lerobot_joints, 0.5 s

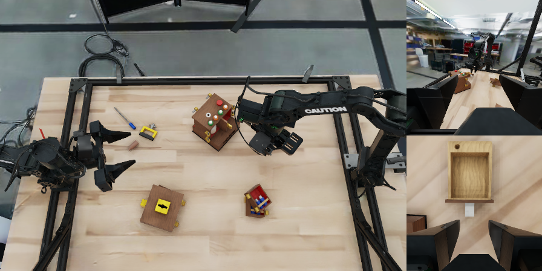R joints -19 101 65 -53 11 -69, 133 -177 67, 19 -4 -98, -63 -77 -9, 37. L joints -11 2 1 4 -25 -4, 28 222 215, 24 -97 4, -97 -24 9, 79. Camera -309 19 1022, 42 1 -91, -1 -100 -1
{"right_j1.pos": -19.5, "right_j2.pos": 101.4, "right_j3.pos": 65.2, "right_j4.pos": -52.7, "right_j5.pos": 11.1, "right_j6.pos": -69.1, "right_grip.pos": 47, "left_j1.pos": -11.2, "left_j2.pos": 2.3, "left_j3.pos": 1.1, "left_j4.pos": 4.2, "left_j5.pos": -25.3, "left_j6.pos": -3.8, "left_grip.pos": 100}

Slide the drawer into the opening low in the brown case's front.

{"right_j1.pos": -19.8, "right_j2.pos": 103.3, "right_j3.pos": 64.5, "right_j4.pos": -50.9, "right_j5.pos": 11.5, "right_j6.pos": -69.8, "right_grip.pos": 46, "left_j1.pos": -11.2, "left_j2.pos": 2.3, "left_j3.pos": 1.1, "left_j4.pos": 4.2, "left_j5.pos": -25.3, "left_j6.pos": -3.8, "left_grip.pos": 100}
